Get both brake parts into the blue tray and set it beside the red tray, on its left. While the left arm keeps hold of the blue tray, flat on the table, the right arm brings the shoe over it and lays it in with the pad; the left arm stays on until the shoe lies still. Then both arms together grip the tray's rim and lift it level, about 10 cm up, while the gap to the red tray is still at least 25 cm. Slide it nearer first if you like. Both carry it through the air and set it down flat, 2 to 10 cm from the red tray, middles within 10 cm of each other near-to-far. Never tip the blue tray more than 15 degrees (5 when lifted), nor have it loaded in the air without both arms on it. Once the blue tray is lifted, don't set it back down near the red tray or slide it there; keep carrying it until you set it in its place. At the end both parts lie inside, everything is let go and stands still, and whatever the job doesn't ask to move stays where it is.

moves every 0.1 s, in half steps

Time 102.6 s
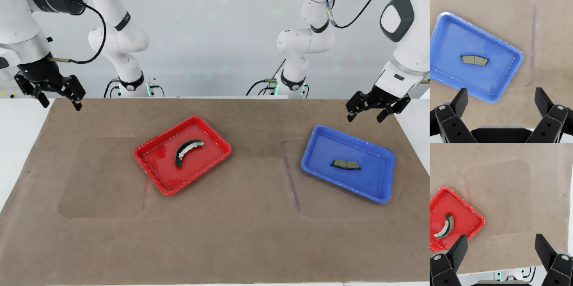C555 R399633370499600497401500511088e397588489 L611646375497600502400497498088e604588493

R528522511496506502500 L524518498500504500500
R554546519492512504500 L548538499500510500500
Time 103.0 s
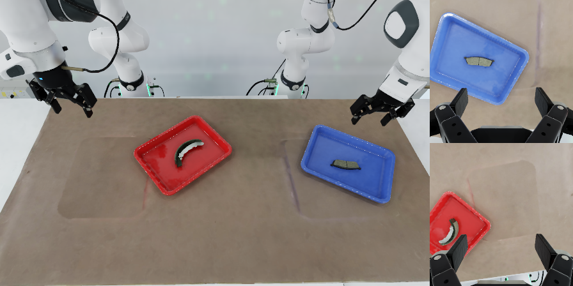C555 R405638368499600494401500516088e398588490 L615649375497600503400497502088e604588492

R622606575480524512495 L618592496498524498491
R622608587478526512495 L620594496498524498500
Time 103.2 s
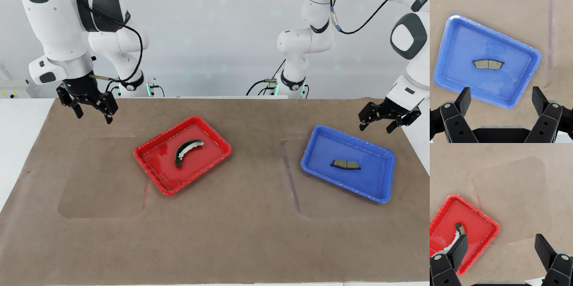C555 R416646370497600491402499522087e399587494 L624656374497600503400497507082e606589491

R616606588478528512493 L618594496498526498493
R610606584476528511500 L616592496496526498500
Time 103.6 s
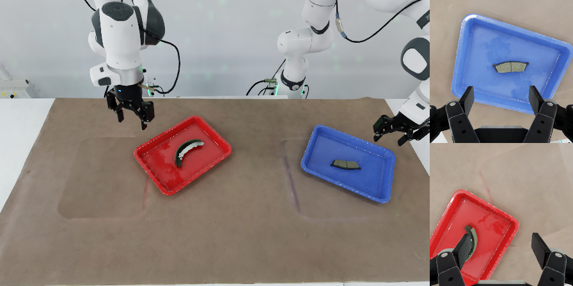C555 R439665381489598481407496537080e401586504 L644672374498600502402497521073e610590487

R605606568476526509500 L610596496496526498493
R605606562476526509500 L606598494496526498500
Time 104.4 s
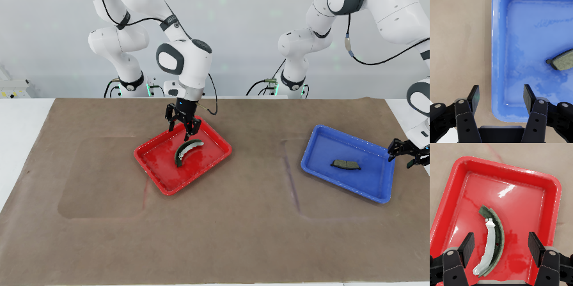C555 R467698397473590466420498559073e409588496 L672702374500600502410499543061e618597474

R528590499494510500500 L516570492496508502500
R514564494496506500500 L504548494496504502500
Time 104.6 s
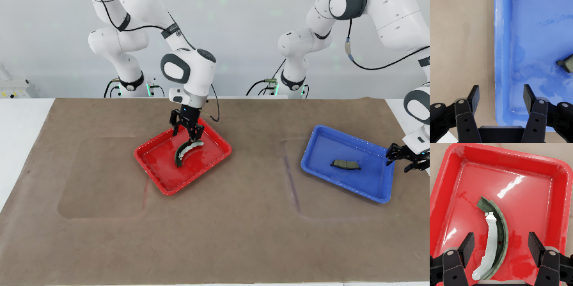C555 R470708398471590466422498562073e412589489 L674710373500600503411499545061e620600470

R508532490 L500524496
R508510490 L498508496
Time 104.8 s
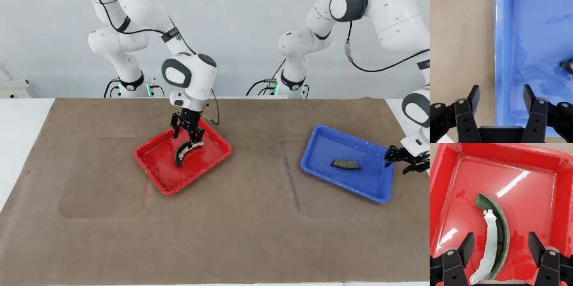C555 R470712398471590467422498563073e412590487 L674712373500600503411499545061e620600470

R506496490
R506492488 L498498498
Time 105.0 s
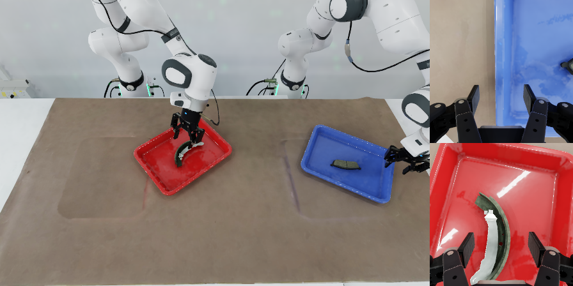C555 R470711397471589466422499563073e412590487 L674712373500600503411499545061e620600469

R506494492 L498498498
R504498496 L498498498
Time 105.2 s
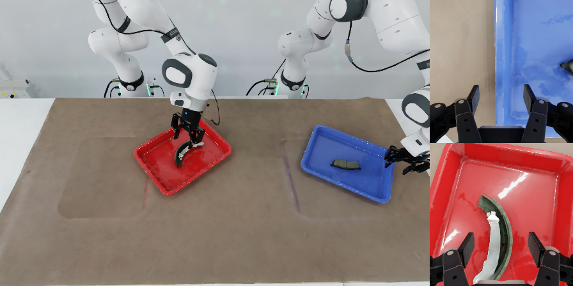C555 R470711397471589465422500563073e412590487 L674712373500600502411499545061e620600469

L498500500
hold
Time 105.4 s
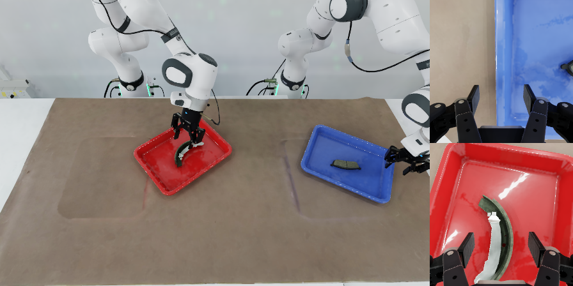C555 R470711397471589465422500563073e412590487 L674712372499600501411499546061e620600470

L498500504
L498498504
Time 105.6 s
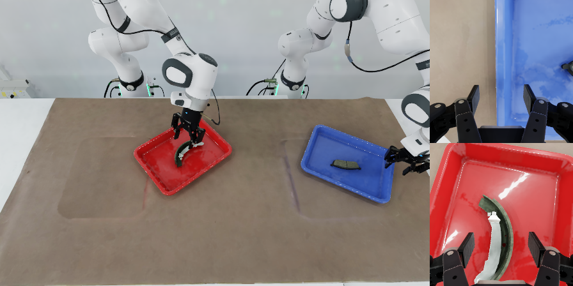C555 R471711397471589465422500563073e412590487 L674713373499600501411499546061e620600470

L498496502
L496494502
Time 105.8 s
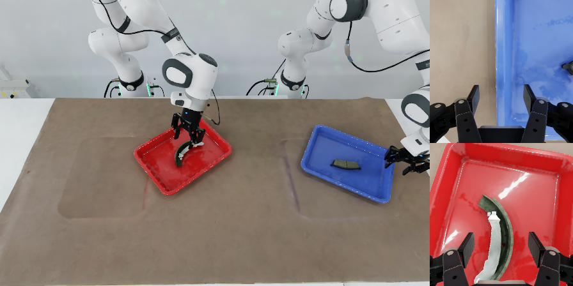C555 R471711397471589465422500563073e412590487 L674713373499600501411499546061e620600470

L496494502
L496496502
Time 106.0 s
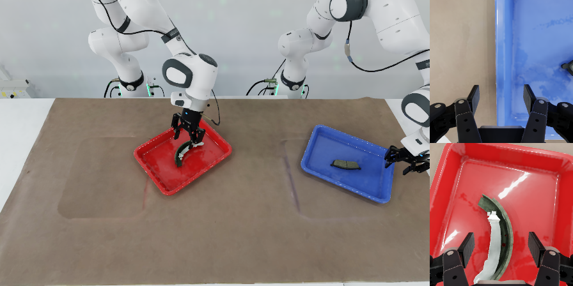C555 R471711397471589465422500563073e412590486 L674712373499600501411499546061e620600470

L496498502
hold
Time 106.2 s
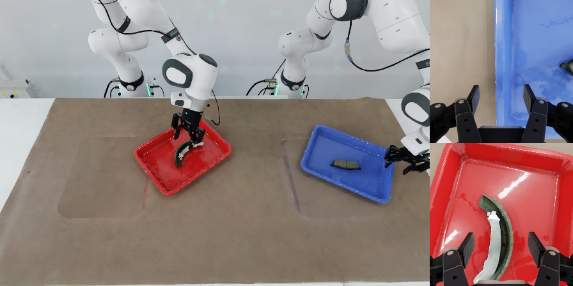C555 R471711397471589465422500563073e412590486 L674712373499600500411499546061e620600470

hold
hold
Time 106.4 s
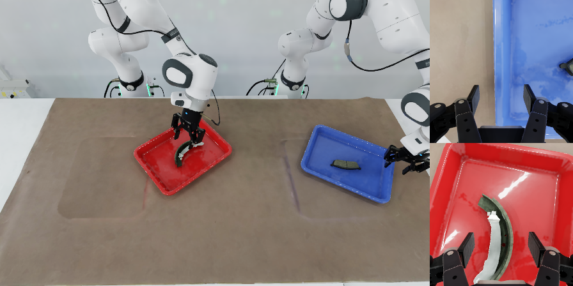C555 R471711397471589465422500563073e412590486 L673712373499600501411499546061e620600470

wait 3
R500506498 L502506500
R498512498 L502512500
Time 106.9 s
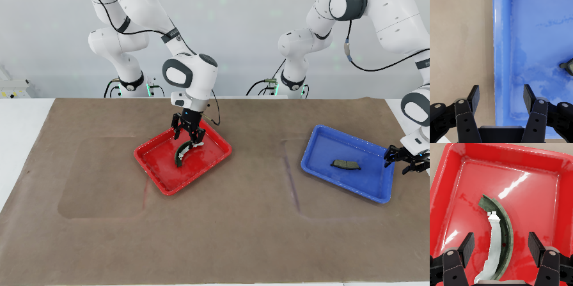C555 R471711397471589465422500563073e412590486 L673712373499600501411499546061e620600470

R498518498 L502518500
R498516498 L502516498
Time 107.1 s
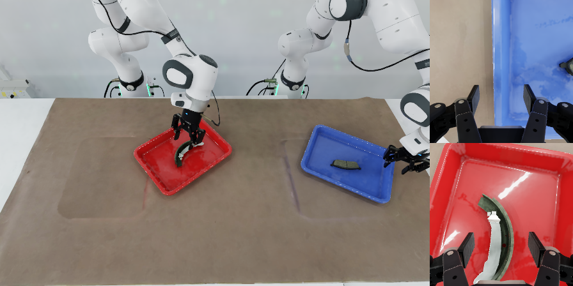C555 R471712397471589464422500563073e413590486 L673713374499600501411499546061e620600470

R498518498 L502520496
R498518498 L504522494
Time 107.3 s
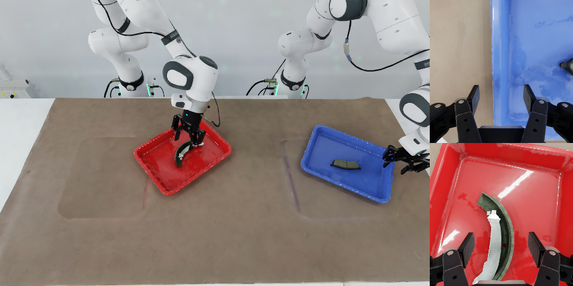C555 R471713397471589465422500563073e413591485 L673713374499600501411499546061e620600470

R498520498 L504526492
R498522498 L504528492
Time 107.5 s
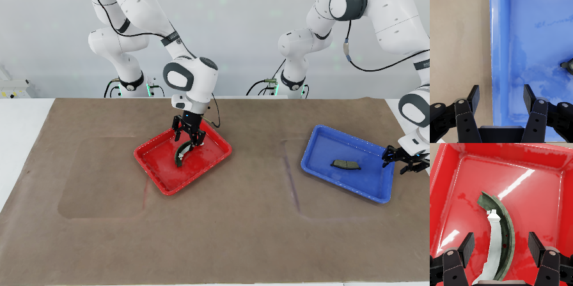C555 R471714397471589465422500563073e413591484 L673714374499600501411499546061e620600470

R496520498 L504528490
R496520498 L504530488
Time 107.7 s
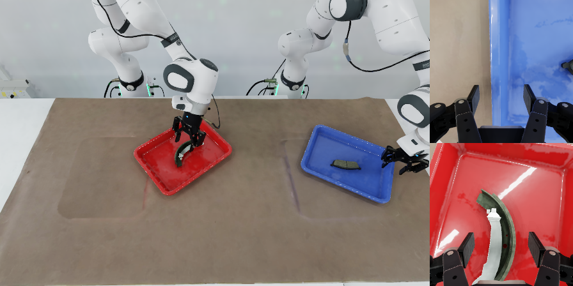C555 R471716397471589465422500563073e413591483 L673715374499600501411499546061e620600470

R496520498 L504532488
R496522496 L504534488
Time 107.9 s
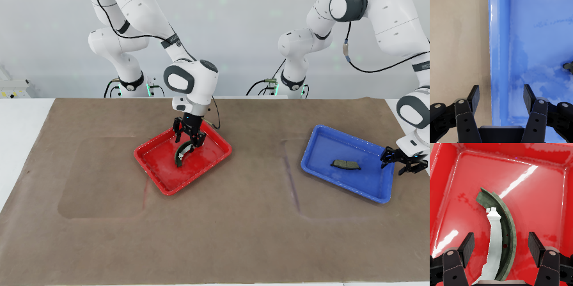C555 R471717397471589465422500563073e414592482 L673716374499600501411499546061e620600470

R494522496 L504534488
R494520496 L504532488
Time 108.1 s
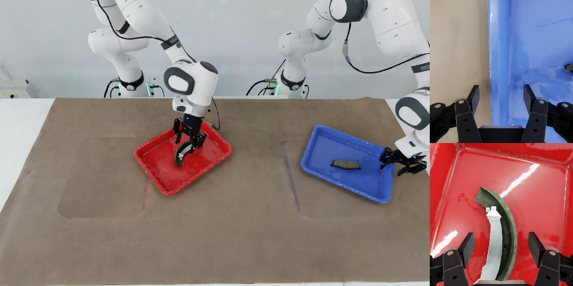C555 R471719397471589465422500563073e414592481 L673718374499600501411499545061e620601469

R494520498 L504532486
R494520498 L504532486
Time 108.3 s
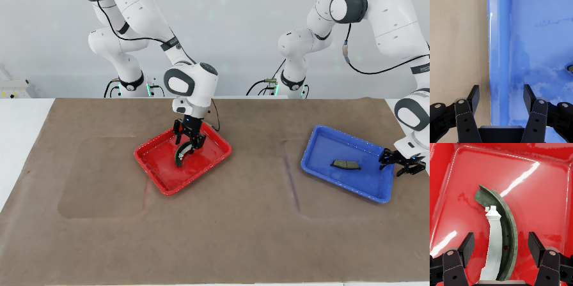C555 R471720397471589465422500563073e414592480 L673719374499600501411499545061e620601468

R496522498 L504532486
R496522498 L504534488
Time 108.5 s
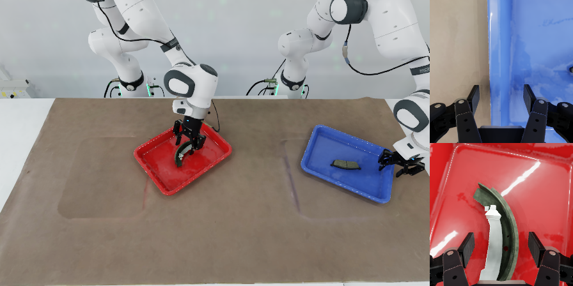C555 R471721397471589465422500563073e414593479 L673721374499600501411499545061e621602468

R496520498 L504532488
R496520498 L504532488
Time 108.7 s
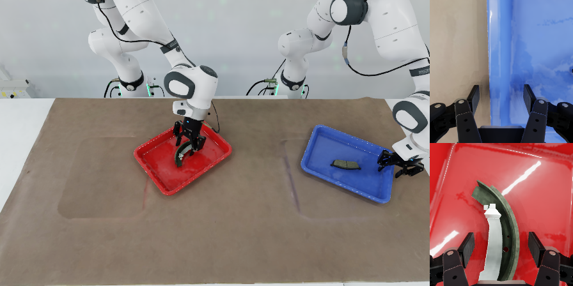C555 R471723397471589465422500563073e415593478 L673722374499600501411499545061e621602467

R496520498 L502532488
R496522498 L502532486
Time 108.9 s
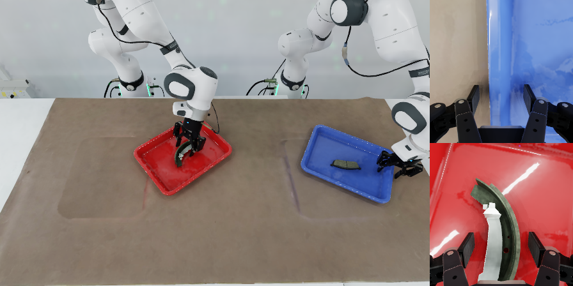C555 R471724397471589465422500563073e415594478 L673723374500600501411499545061e621602467

R496522498 L502534486
R496520498 L502532486
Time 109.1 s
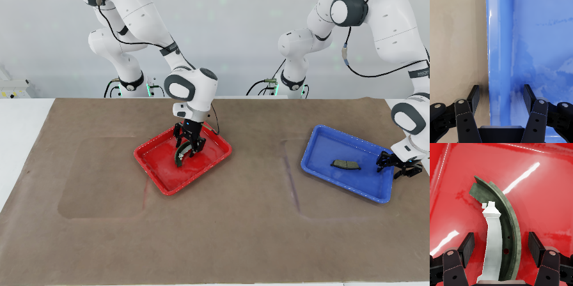C555 R471725397471589465422500563073e415594477 L673724374500600501411499545062e621603467

R496520498 L502536486
R496524498 L502542486
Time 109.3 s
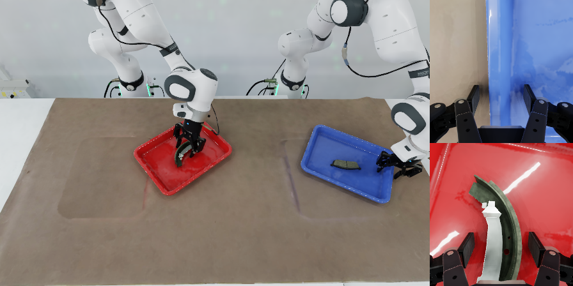C555 R471725397471589464422500563073e415594477 L673724374500600501411499545062e621603467

R500500500 L500500500
R500500500500500500500
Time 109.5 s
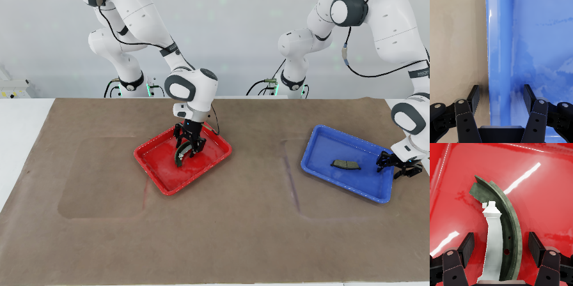C555 R471725396471589464422500563073e415594477 L673724374500600501411499546062e621603467

hold
hold
R494488500 L500490494
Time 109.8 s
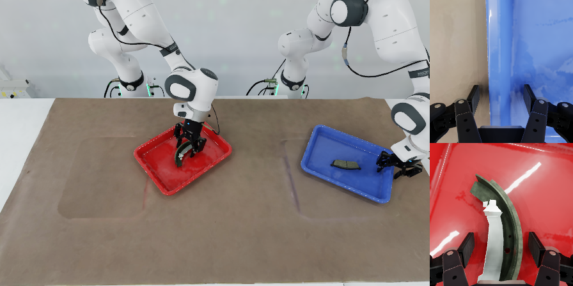C555 R471725397471589464422500562073e415594477 L673724374500600501411499546062e621602467

R490476498 L502480488
R490478498 L502482488
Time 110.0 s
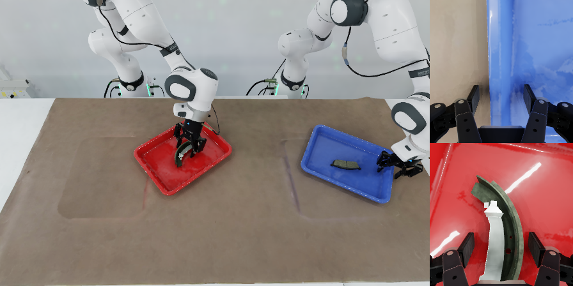C555 R472725396471589464422501563073e415594477 L674723374500600500411500546062e621602467

R490480500 L500486488
R488484504504500500493 L500492490500500500489
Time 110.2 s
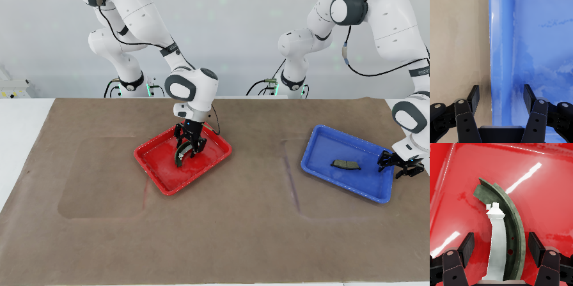C555 R472725396472589463422501563073e415594477 L674722374500600500411500546061e621602467

R488486506504500500493 L500496492502500500489
R488486506504500500460 L500498492502500502460
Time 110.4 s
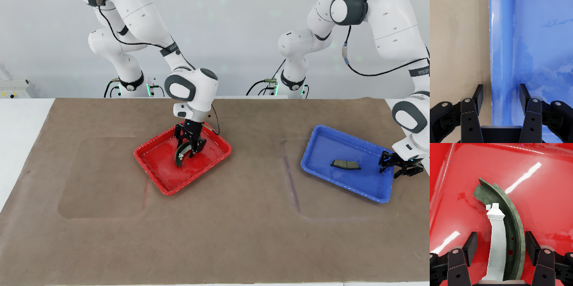C555 R472725396472589464422501563066e415594477 L674722374500600500411500546051e621602467

R488486506502500500460 L500498492502500502460
R490488506502500500460 L500500494502500502460
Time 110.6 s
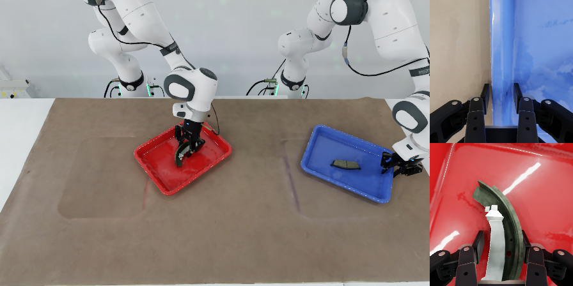C555 R471724395472589465422500563045e415594477 L674722374500600500411500546029e621602467

R492492508500500502460 L500502494502500502465
R494498508500500502460 L500504496502500500477
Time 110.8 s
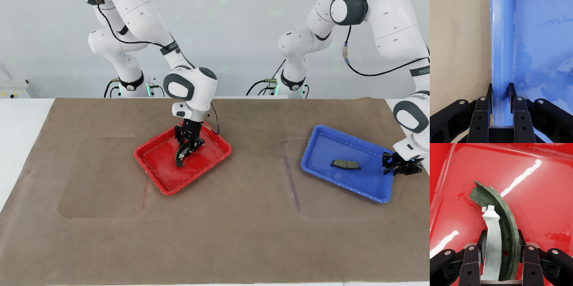C555 R471723396472589465422500563041e415594478 L674721373500600500411500546023e621602467

R494498508500500502460 L500508496500500500477
R496484506500500500460 L500494496500500500477
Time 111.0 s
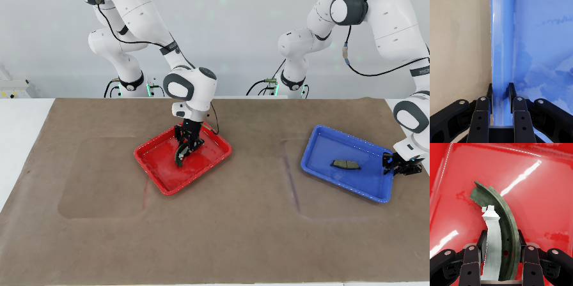C555 R470724396471589465422500563041e415593478 L673721373499600500411499546023e621602467

R498468502 L500480496
R498444500 L502480506500498500490
